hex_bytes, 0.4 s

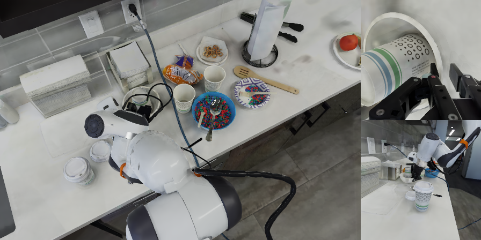R -183 1007 517, 19 84 51, -26 54 -80, 23. Camera 1052, 0 89 45, 100 0 0

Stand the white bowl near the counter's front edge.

8047E780F7FA7F7807DCA
